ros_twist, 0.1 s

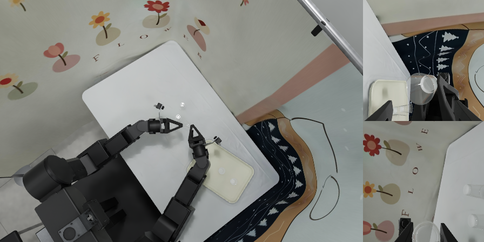R 542 76 148, 36 93 -10, 15 -16 -98, 25. L 498 120 146, 83 -55 -7, -1 -14 99, 59. Camera 389 -47 1421, 10 14 -99, 81 -59 0

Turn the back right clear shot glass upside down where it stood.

right_twist: {linear: {x: 0.024, y: 0.080, z: -0.030}, angular: {x: -0.99, y: -0.80, z: 0.38}}
right_gripper: {position: 0.020}
left_twist: {linear: {x: 0.004, y: 0.115, z: -0.039}, angular: {x: 1.34, y: -0.07, z: -0.16}}
left_gripper: {position: 0.060}
